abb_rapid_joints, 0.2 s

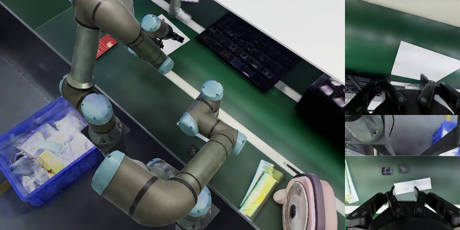R joints 98 -112 140 -119 -91 9, 266 -90 113, 0 -1 -100, 0 100 -1, 62. L joints 87 -65 130 -190 -84 -12, 586 389 42, 57 8 -82, -18 98 -3, 88. Camera -274 -411 1418, 34 32 -89, 69 -73 0
T_ROB_R: MoveAbsJ [98.2,-111.6,140.2,-119.2,-90.8,9.0], vmax, fine, tool0;
T_ROB_R: g_MoveTo 61.7;
T_ROB_L: MoveAbsJ [86.6,-64.9,129.8,-190.1,-83.8,-11.6], vmax, fine, tool0;
T_ROB_L: g_MoveTo 87.6;

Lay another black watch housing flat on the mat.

T_ROB_R: g_MoveTo 61.1;
T_ROB_L: MoveAbsJ [90.4,-59.2,124.5,-190.8,-93.3,1.8], vmax, fine, tool0;
